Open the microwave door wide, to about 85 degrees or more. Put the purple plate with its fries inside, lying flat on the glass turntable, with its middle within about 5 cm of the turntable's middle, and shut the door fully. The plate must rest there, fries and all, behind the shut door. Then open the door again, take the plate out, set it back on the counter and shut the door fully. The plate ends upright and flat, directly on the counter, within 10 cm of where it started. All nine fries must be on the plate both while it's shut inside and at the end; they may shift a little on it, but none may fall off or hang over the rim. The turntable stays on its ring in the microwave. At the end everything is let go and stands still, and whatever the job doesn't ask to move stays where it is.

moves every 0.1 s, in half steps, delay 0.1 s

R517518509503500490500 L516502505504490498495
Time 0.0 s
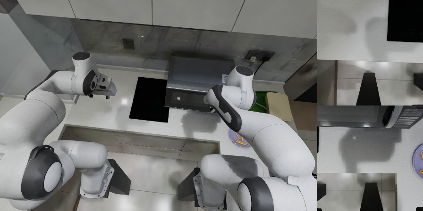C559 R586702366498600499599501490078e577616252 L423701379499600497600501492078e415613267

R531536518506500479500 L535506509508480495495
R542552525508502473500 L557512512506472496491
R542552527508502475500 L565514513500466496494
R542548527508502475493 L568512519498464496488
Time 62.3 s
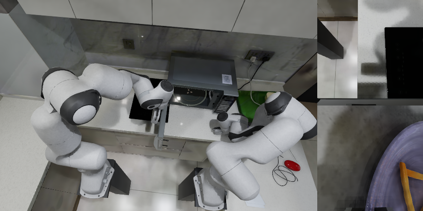C559 R641804371550587496587450494008e637654331 L497739378479598504514499599000e433613324

R504500498500500500509 L529500492
R506494500500500500513 L541502489
R508488501 L539504491
R496472504502500500512 L544502493
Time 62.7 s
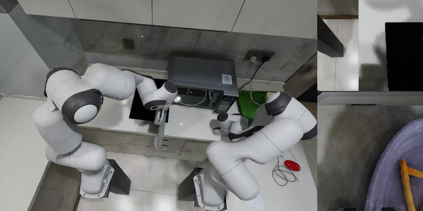C559 R641804370549587496587450494020e637654330 L502739376479598504514499599000e435614325

R484460503502500500509 L549502490
R480438501500500500519 L559502490
R484428501500500498514 L560502494
R492446501500500500507 L538502499
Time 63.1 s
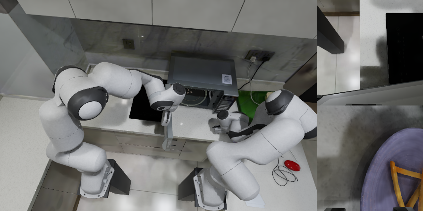C559 R638795371549587496587451494043e633646328 L514739374479598504514499599000e439617330

R496450498500500500511 L536502501
R500444498500500500511 L542502501
R500436500500500498507 L546502501
R497432492500500498511 L546504503
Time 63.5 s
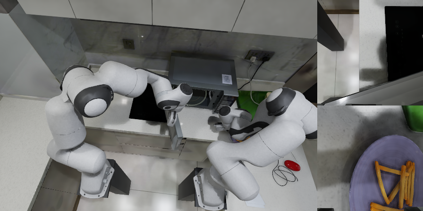C559 R637784371549587496587450494058e627636323 L522738374479598504514499599000e442620334

R499436484500500498510 L541504507
R503430482500500496506 L543502509
R504430474500500494507 L547502511
R502434470500500494507 L547504511
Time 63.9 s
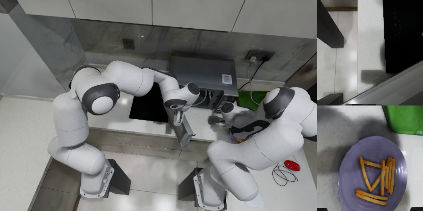C559 R637770368551586496585448494070e616625316 L531738375479598504514499599000e447624338

R504438468500500496505 L545504513
R506442469500498496500 L552504518498500498500
R506450473500498494500 L560504524498500496500
R505472484 L564504529498500494500
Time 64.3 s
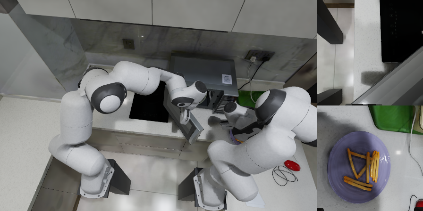C559 R638758362555584496584445494075e604616309 L541738378481598504513499599000e452629342

R502490494 L563504531500500494500
L557504536499500492500
L553504538497502490500
L549504538497502488500
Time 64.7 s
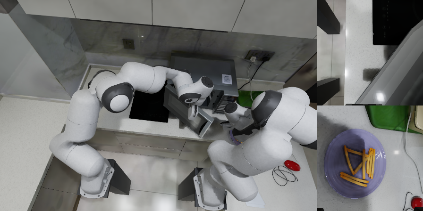C559 R638756360555583496583445494075e600614306 L552739384486599503513499599000e457636346

L547504537497500488500
L541504537497500488500
L539506537497500488500
L535506539497500488500
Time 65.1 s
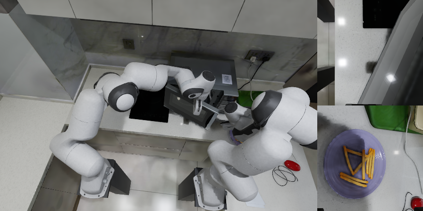C559 R638756360555583496583445494075e600614306 L562738393496600502513499599000e461643350

L533506540497500488500
L531504540497502488500
L529504542497502486500
L525506540497500486500
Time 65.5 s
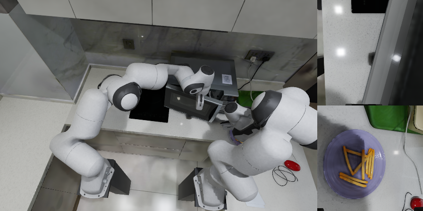C559 R639756360555583496583444494075e600614306 L569739401506600501513499599000e462650353

L523506540497500488500
L518506533497500490500
L516504527497500492500
L509504517498502494500
